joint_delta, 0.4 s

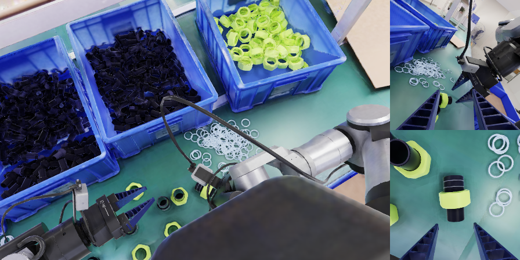R joints -40 -52 66 -140 -34 89 -31, 222 -118 63, 24 13 -96, 49 -87 0, 51. L joints -3 29 -1 -102 110 76 139, 288 54 201, 12 -99 -8, -80 -15 58, 48. Camera 139 4 862, 33 -18 -92, -48 -88 0

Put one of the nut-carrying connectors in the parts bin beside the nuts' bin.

R516527529586538439471495 L500500500500500500500499
